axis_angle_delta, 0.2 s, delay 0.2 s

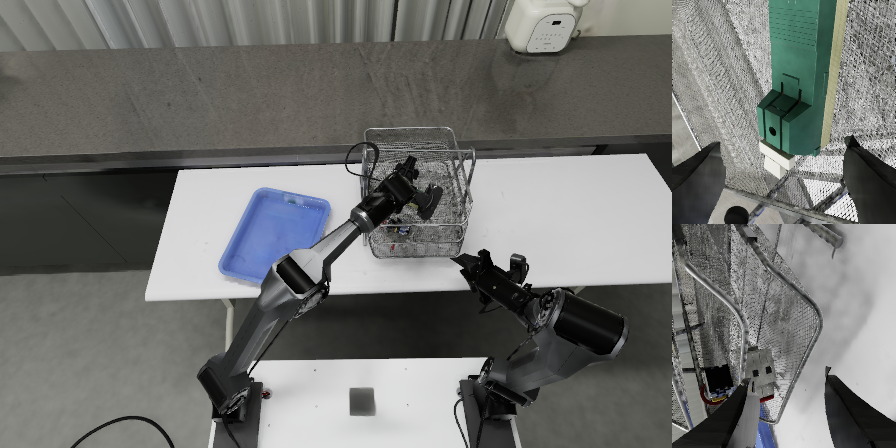R 291 -271 99, 79 42 -44, -40 -20 -90, 36. L 442 -109 225, 66 -19 -73, -62 42 -67, 65. Camera -165 43 956, 56 1 -83, -1 -100 -2

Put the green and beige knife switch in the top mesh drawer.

right gripper: 3.6
left position: -3.6 2.9 2.9; rotation: -0.54 -0.84 -0.07 3.2; gripper: 6.5
